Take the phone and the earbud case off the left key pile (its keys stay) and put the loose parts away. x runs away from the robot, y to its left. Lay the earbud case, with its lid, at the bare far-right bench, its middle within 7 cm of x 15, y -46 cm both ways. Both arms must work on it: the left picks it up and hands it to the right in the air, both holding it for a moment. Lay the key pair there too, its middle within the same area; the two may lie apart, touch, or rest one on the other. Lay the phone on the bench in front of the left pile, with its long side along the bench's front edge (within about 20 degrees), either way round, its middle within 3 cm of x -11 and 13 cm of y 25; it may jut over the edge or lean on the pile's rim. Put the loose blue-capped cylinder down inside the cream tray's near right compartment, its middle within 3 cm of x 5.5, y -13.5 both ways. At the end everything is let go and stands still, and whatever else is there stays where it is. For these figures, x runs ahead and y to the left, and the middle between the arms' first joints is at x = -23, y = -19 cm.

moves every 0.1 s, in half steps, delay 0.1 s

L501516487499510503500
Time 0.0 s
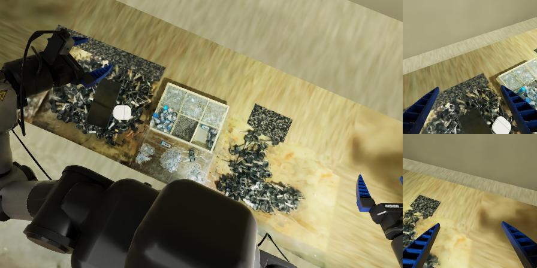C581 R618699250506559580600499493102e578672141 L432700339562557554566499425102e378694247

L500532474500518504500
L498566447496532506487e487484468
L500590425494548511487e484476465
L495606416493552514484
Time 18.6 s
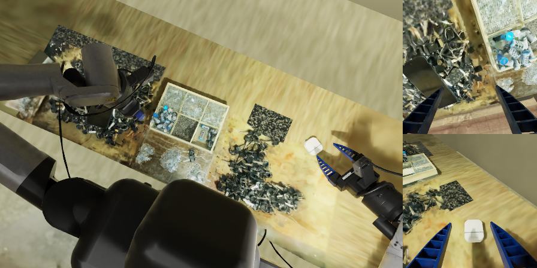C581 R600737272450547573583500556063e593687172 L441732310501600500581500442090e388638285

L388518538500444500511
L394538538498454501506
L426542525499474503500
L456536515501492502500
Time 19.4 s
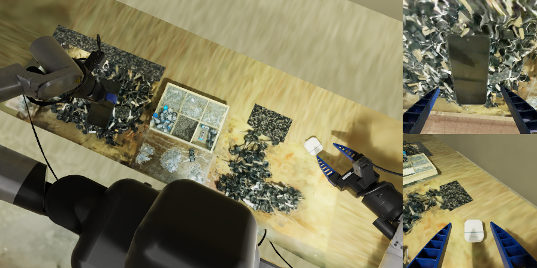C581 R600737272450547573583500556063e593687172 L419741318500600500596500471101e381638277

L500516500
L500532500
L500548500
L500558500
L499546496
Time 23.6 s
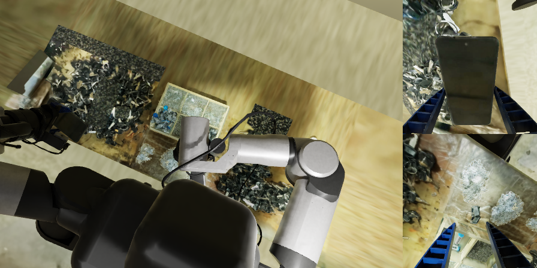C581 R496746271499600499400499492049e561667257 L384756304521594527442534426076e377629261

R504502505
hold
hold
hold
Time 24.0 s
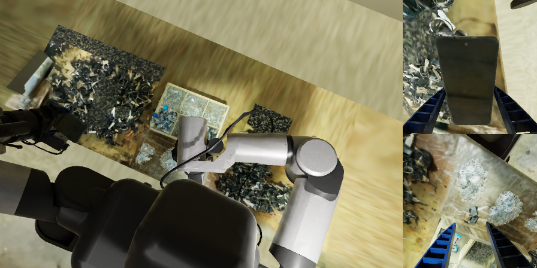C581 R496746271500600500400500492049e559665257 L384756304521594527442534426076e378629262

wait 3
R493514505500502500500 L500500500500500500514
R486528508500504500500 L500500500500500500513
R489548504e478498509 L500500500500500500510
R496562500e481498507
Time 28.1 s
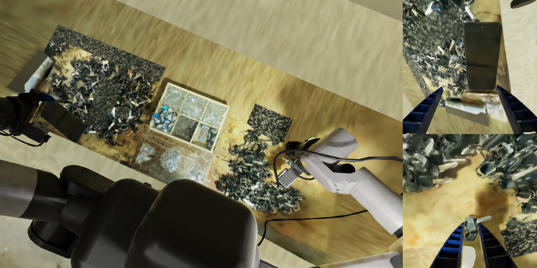C581 R578757265500600500430501572022e602651213 L380735308521594527442534426088e388613261

R501516502
R501504502
hold
hold
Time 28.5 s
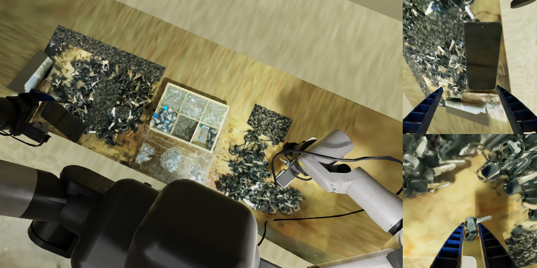C581 R578759266500600500430500572022e602653214 L380735308521594527442534426088e388613261

R502500499500500500523
R502500499500500500523
R500500500500500500518
hold
hold
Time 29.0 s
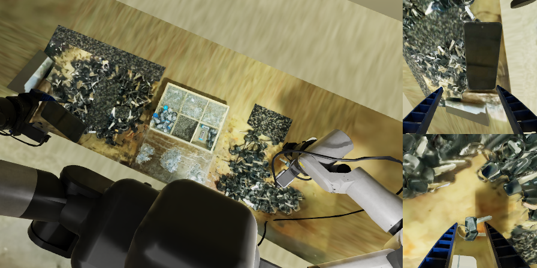C581 R578759266500600500430500572044e602653214 L380735308521594527442534426088e388613261

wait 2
R502486499
R502472499
R503436501
R503410501
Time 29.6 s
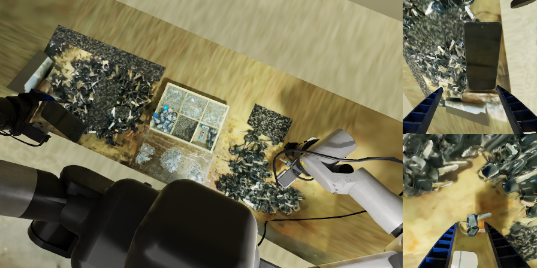C581 R578753264500600498431501572044e602650212 L380735308521594527442534426088e388613261

R505398507
R506400504
R504426505
R502452506
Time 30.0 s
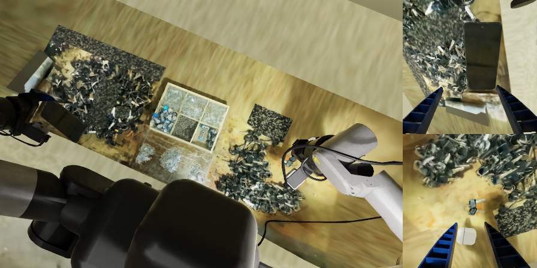C581 R579734265500600499431500572044e602642208 L380735308521594527442534426088e388613261

R501476502
R501492502
hold
hold
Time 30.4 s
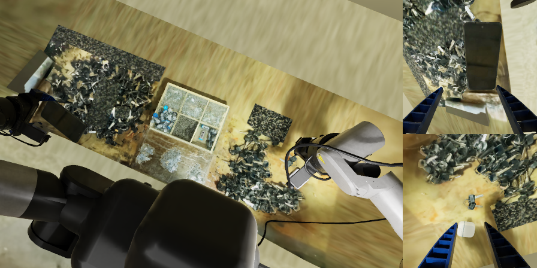C581 R580731265500600500430500572044e602640207 L380735308521594527442534426088e388613261

hold
hold
hold
hold
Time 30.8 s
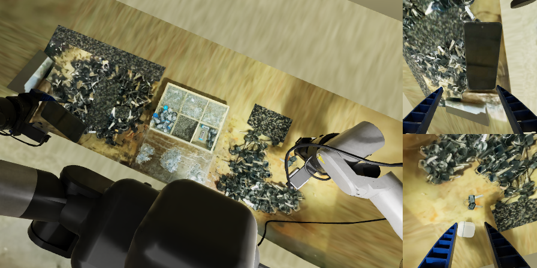C581 R579731265500600500430500572044e602640207 L380735308521594527442534426088e388613261

hold
hold
hold
hold
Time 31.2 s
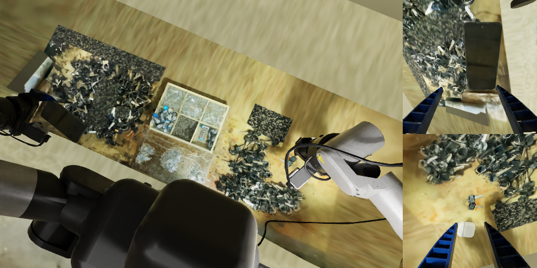C581 R579731265500600500430500572044e602640206 L380735308521594527442534426088e388613261

hold
hold
hold
hold
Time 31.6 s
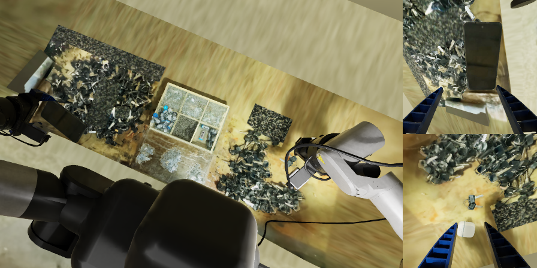C581 R579731265500600500430500572044e602640206 L380735308521594527442534426088e388613261

done
